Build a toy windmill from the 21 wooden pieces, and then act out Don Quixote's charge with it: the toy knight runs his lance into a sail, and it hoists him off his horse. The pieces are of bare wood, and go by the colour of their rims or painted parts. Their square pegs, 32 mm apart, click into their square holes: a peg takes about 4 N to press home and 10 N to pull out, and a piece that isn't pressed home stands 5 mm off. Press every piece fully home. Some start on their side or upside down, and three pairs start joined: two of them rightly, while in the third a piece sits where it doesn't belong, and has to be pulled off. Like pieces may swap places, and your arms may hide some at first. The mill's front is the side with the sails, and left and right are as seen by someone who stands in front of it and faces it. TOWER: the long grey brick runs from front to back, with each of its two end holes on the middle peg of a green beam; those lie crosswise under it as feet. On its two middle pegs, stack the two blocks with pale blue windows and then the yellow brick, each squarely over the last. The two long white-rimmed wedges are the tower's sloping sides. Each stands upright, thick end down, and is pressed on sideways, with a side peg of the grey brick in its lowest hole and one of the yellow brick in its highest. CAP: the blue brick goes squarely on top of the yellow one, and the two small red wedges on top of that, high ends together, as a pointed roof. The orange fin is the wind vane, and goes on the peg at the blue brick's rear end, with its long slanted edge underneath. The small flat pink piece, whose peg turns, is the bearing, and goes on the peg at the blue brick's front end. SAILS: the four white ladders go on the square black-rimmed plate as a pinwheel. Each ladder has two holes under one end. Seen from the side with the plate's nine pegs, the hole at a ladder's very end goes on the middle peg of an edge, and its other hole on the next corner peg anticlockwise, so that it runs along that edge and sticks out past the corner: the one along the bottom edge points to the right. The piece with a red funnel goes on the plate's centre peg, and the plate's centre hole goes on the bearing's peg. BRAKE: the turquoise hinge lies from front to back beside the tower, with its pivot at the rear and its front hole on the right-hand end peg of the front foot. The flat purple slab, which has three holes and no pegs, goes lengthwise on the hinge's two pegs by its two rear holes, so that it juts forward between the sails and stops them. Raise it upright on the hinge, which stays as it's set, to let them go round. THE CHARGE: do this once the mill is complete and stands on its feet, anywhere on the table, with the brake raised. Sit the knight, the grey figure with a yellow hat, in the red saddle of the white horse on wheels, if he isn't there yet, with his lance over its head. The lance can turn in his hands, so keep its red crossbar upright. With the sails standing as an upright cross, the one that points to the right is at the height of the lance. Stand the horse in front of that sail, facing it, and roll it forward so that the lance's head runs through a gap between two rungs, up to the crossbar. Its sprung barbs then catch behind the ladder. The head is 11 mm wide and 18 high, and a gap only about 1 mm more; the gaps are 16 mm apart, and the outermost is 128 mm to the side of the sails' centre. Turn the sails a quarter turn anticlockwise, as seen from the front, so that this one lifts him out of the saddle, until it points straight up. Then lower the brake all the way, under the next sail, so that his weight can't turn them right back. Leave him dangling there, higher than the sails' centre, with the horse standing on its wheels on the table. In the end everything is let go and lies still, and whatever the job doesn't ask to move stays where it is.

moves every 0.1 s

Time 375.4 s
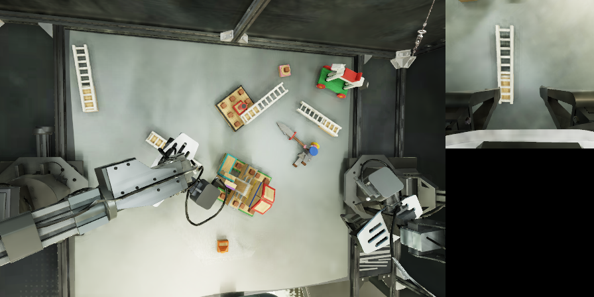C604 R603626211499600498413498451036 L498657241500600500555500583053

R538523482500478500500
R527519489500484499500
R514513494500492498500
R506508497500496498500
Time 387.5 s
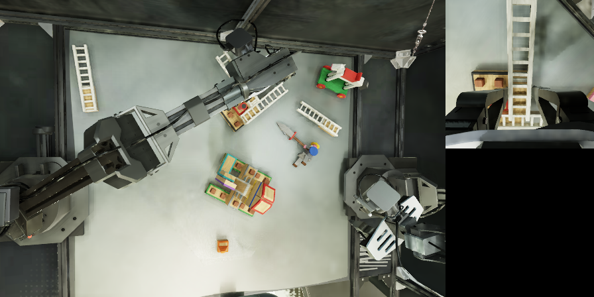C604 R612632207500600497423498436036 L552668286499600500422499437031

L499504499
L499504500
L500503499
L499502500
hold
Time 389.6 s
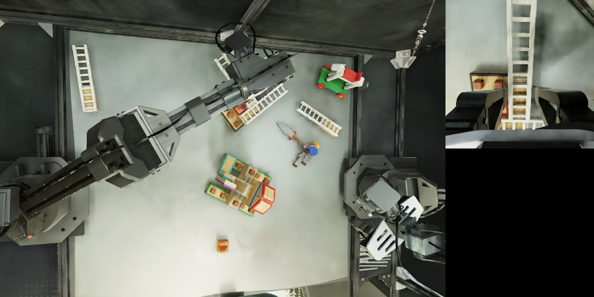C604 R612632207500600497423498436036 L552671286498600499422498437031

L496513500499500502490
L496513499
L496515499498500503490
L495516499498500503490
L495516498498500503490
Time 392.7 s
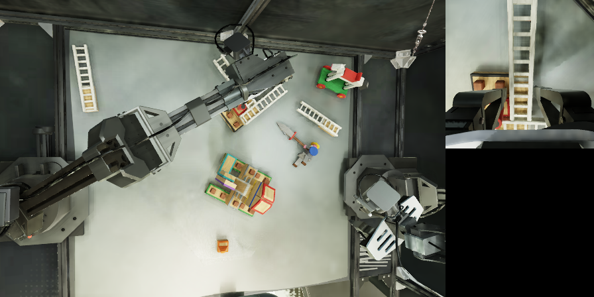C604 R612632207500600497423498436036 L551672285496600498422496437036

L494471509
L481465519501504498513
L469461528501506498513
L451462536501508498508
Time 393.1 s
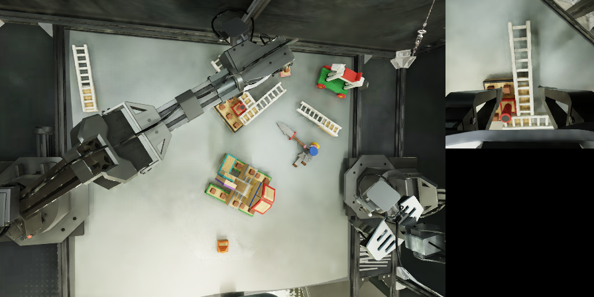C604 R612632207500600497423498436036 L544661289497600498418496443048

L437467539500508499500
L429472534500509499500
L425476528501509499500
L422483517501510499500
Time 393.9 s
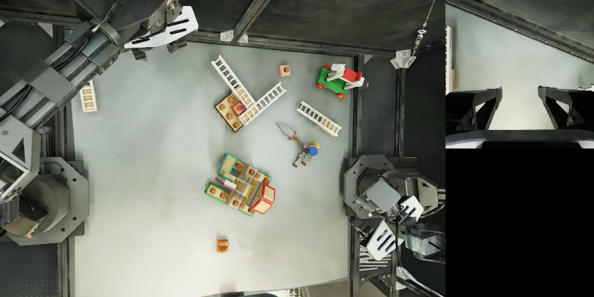C604 R612632207500600497423498436036 L491650300498600499406498466048

L423513481500510500500
L427520474500510500500
L429525469500510500500
L439528467500509500500
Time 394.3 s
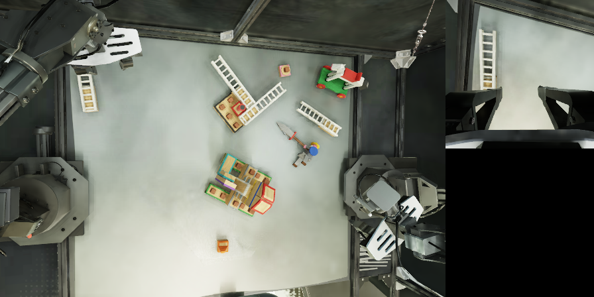C604 R612632207500600497423498436036 L466656290499600500402499478048

L448528467499508500500
L464523475499506501500
L475519481499504501500
L487513490
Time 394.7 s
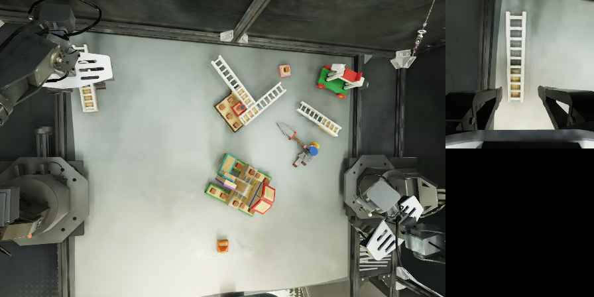C604 R612632207500600497423498436036 L454662282499600501401499485048

L493508495
L496505498
L497505499
L497506499
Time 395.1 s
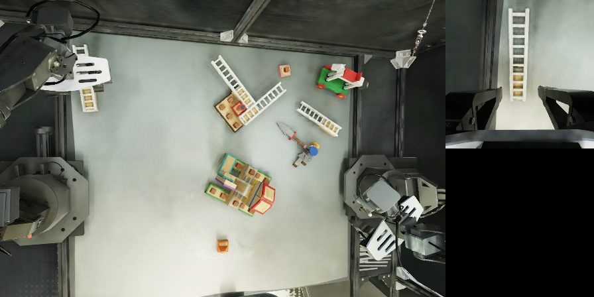C604 R612632207500600497423498436036 L453663281499600502401499485048

L497505500
L498505499
L499504500
L500502500
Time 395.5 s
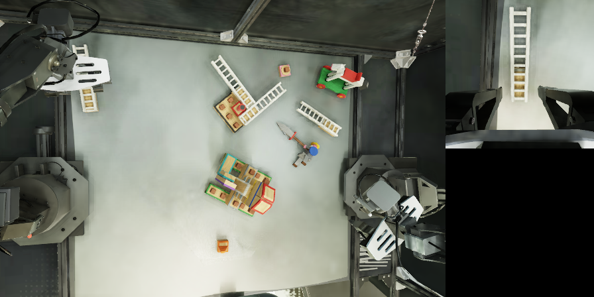C604 R612632207500600497423498436036 L453664281499600501401499486048

hold
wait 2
L500502501
L500504500
L500510500
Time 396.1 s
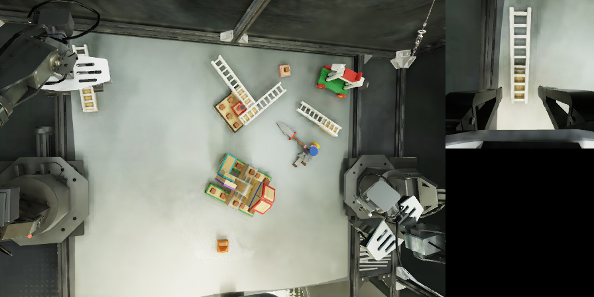C604 R612632207500600497423498436036 L453665282499600501401499485048

L500514499
L500517500
L500519500
L500519498
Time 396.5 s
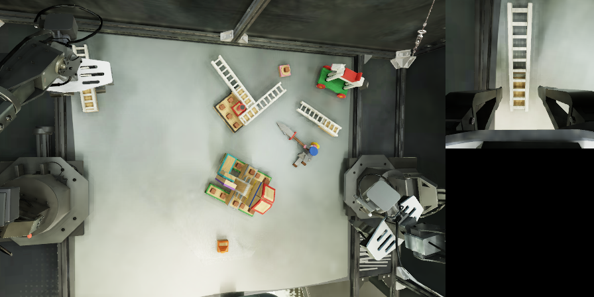C604 R612632207500600497423498436036 L453670282498600501401499486048

L500518498
L500514499
L500512498
L500508499
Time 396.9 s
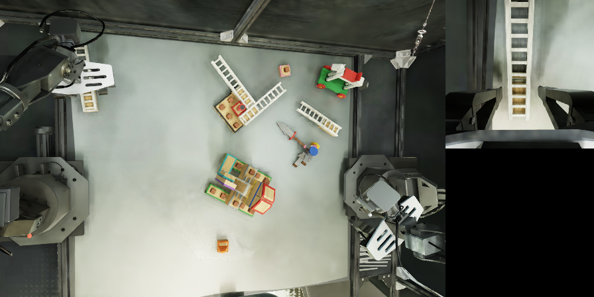C604 R612632207500600497423498436036 L453675282498600501401499486048

L500506499
L500504498
L500502498
hold
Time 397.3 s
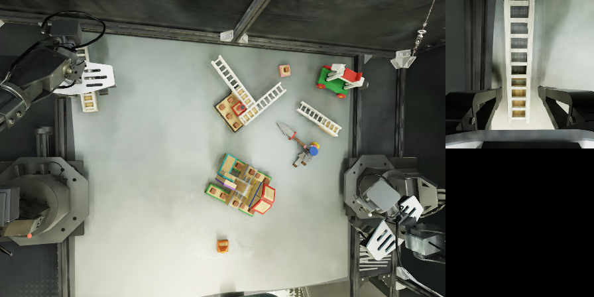C604 R612632207500600497423498436036 L453676282498600501401498486048

L500500498
L500501498
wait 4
L500500499500500500460
L500500499500500500460
L500499500500500500465
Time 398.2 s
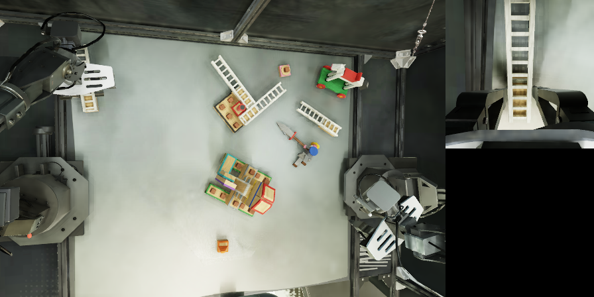C604 R612632207500600497423498436036 L453676281498600500401498486031

L500499501500500500470
L500499500500500500470
L500499500500500500470
hold
hold
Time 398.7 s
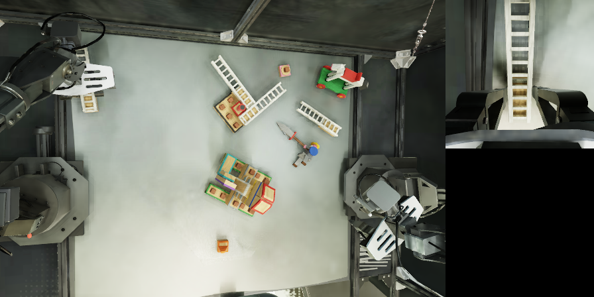C604 R612632207500600497423498436036 L453676281498600500401498486031

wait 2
L501498501
L500497501
L501493502501501499490
L502490503501502499490
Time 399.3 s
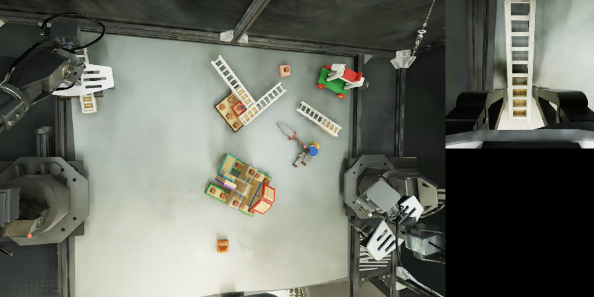C604 R612632207500600497423498436036 L452676281498600499401498486031

L507485507501511499490
L512481510501521499490
L521477514501535499490
L530475516501546500490
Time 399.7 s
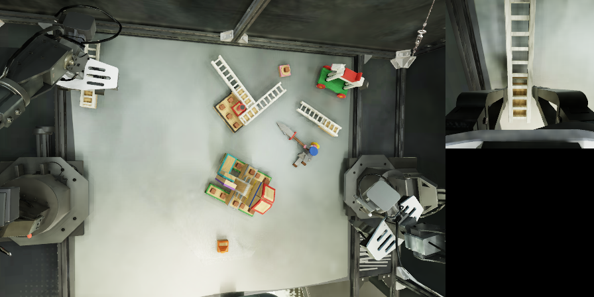C604 R612632207500600497423498436036 L455670283498600500400498508031

L537475518501555500490
L540478517500560500490
L542479517500561500490
L544480514499561500490
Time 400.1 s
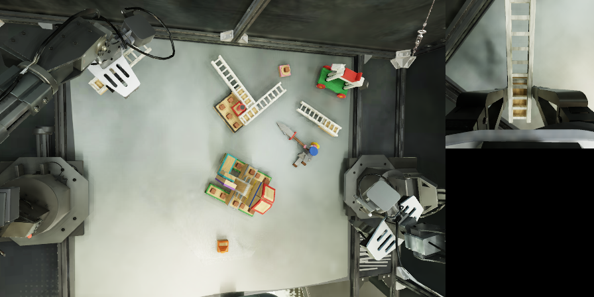C604 R612632207500600497423498436036 L469661291499600501438499579031

L546482511499560500490
L548483510500560499490
L549485506500561499490
L551486504500561499490
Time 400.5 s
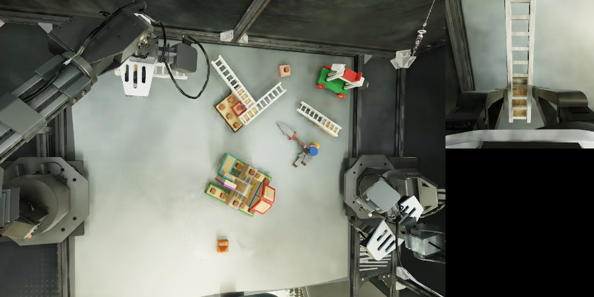C604 R612632207500600497423498436036 L483656294500600501501499600031

L552487500500561499490
L552489497500560499490
L553490493500560499490
L554491490500561500490
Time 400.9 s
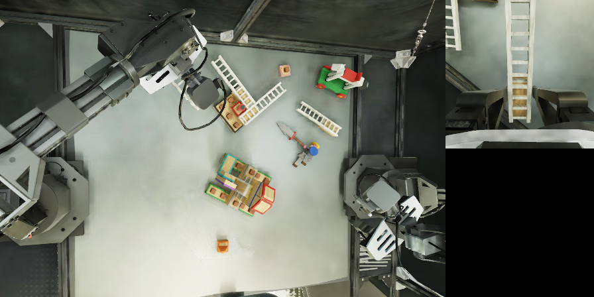C604 R612632207500600497423498436036 L502653294501600501577499564031

L554493486499561500490
L553494483499561500490
L552496479499561499490
L551497475500561499490
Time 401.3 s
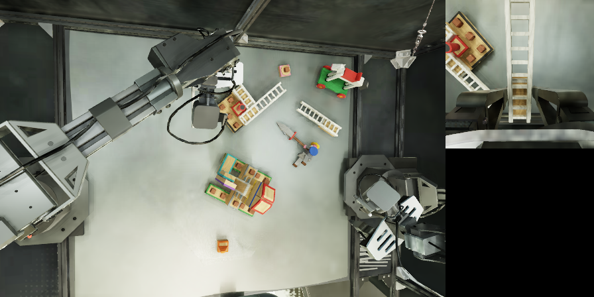C604 R612632207500600497423498436036 L521652288500600500600500491031

L549499472500558499490
L545502471500555500490
L536507475499544500490
L527511480499535500490
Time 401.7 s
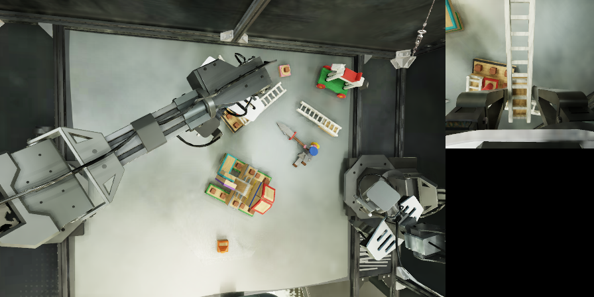C604 R612632207500600497423498436036 L534654279499600499575500434031

L516512487499521500490
L510513492499511500490
L506509496500505500490
L504505496
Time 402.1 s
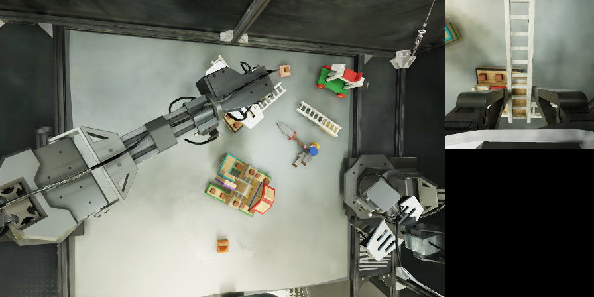C604 R612632207500600497423498436036 L537659277498600498566500425031

L503502496
L502500496
L501500496
L501500496
L501500496
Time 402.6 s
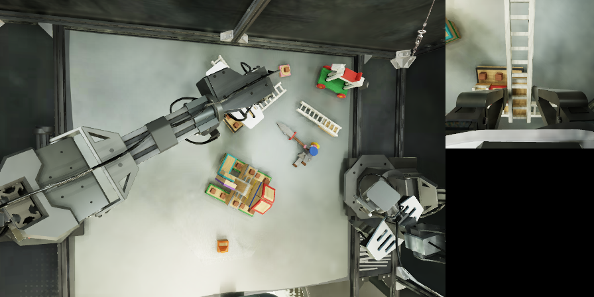C604 R612632207500600497423498436036 L537659278499600499566500425031

L501499496
L500499497
L500499498
hold
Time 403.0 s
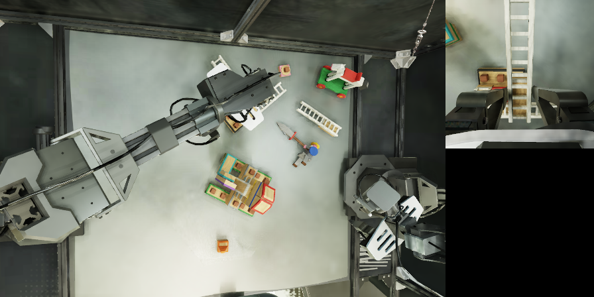C604 R612632207500600497423498436036 L538660277498600498565500424031

hold
hold
hold
hold
L501497500
L500498501
hold
L501498500
L501498500
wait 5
L500501501
L500502500
L500505500
L501508501
L500507500
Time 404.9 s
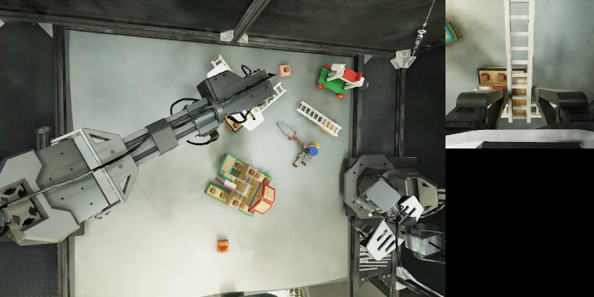C604 R612632207500600497423498436036 L538660277499600499565500424031

L499509500
L498512501
L498514500499499502490
L498516500
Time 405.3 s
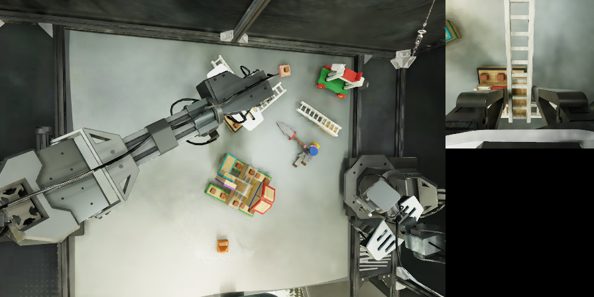C604 R612632207500600497423498436036 L538661277500600499565500424031

L498517500
L497517501
L498518500
L497518500
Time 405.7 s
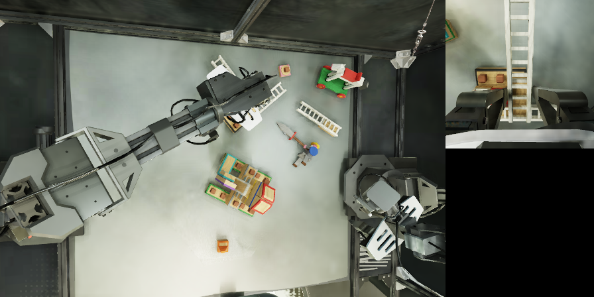C604 R612632207500600497423498436036 L539663277500600499564500424031

L497516500
L498515500
L499516500
L499515500499499501490
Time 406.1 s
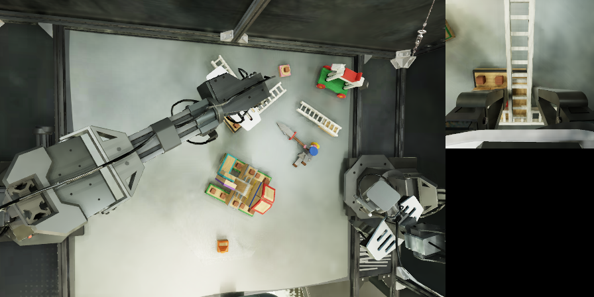C604 R612632207500600497423498436036 L539665277499600499564500424031

L501514499
L501513499499499500490
L500512500
L499511499
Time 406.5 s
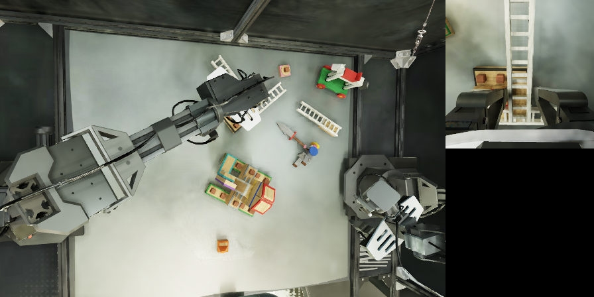C604 R612632207500600497423498436036 L540667277501600499565499424031

L498510499
L498510499
L497510499
L497510498
L498509499
L500500500500500500490
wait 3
L499501500
L498499499
L496498499500500502490
L494496499499500503490
L494494499499500503490
L493494500500500503490
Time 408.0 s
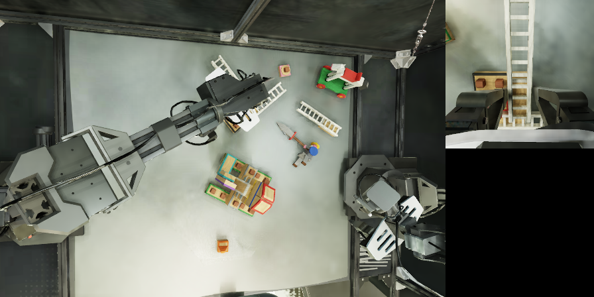C604 R612632207500600497423498436036 L538667276498600498565500424031

L496493502
L498492503501499501490
L500492502
L501493503
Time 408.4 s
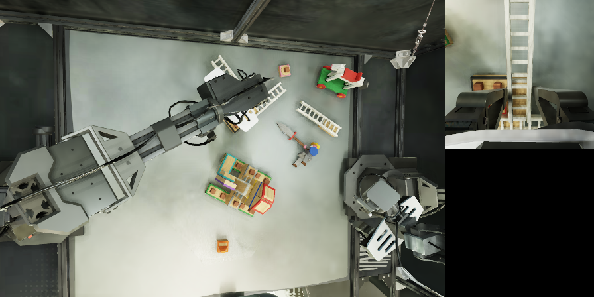C604 R612632207500600497423498436036 L536667276495600497565501424031

L503493503
L503494503
L503494503
L501496502
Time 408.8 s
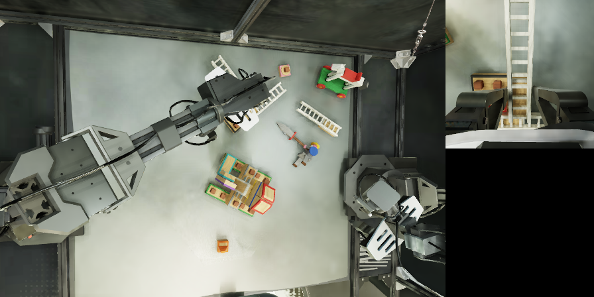C604 R612632207500600497423498436036 L537666276496600498565501424031

L501496501
L501496501
L501496501
L500498501
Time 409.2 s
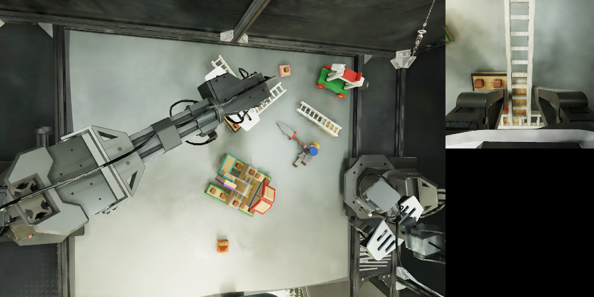C604 R612632207500600497423498436036 L537665277496600498565501424031

hold
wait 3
L500501500
L500502499
L500505500
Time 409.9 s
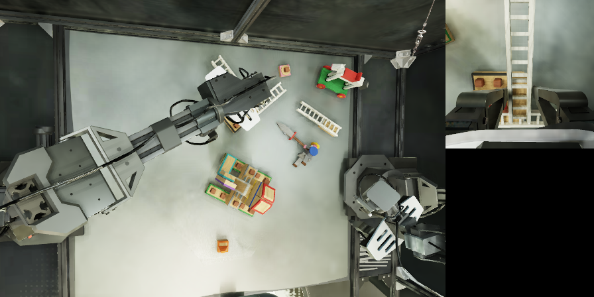C604 R612632207500600497423498436036 L537665277497600499565501424031

L499508500
L498511500
L498511499
L499512498499501500490
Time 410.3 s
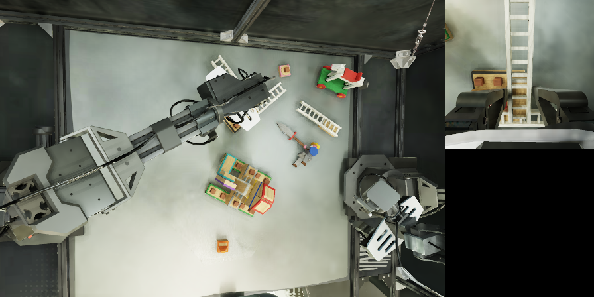C604 R612632207500600497423498436036 L538666277498600499565501424031

L500512498
L501512498499500500490
L502512498
L502512497499501500490
